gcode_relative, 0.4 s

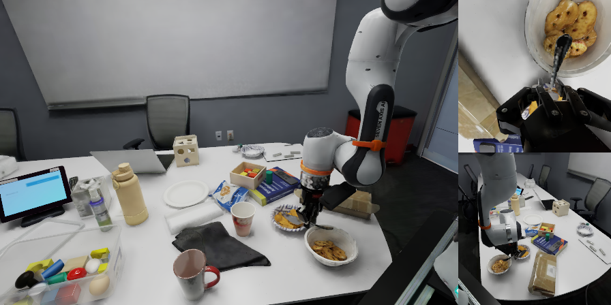R 386 42 51, 1 -2 -100, -2 100 -2, 32. Camera 18 590 630, 77 -48 -42, -56 -83 -7

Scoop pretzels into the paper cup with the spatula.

G91 G1 X-0.2 Y-0.6 Z-0.2 A0.0 B0.0 C0.0 S31.9
